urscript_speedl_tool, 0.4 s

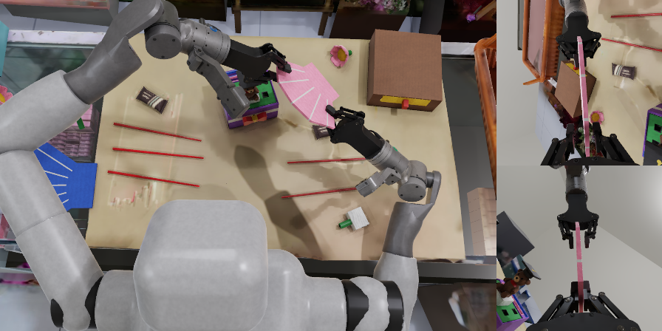R 157 809 377, -78 -42 47, 57 -79 24, 5. L 60 752 434, 81 59 1, -57 79 -24, 24. Camera 1040, -1 95 31, 100 1 0

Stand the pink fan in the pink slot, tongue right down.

speedl(in_tool([0.001, 0.001, 0.000, 0.00, 0.00, 0.00]), a=5) # right
rq_move(255) # right
speedl(in_tool([0.000, 0.000, 0.011, -0.01, 0.01, 0.01]), a=5) # left
rq_move(255) # left
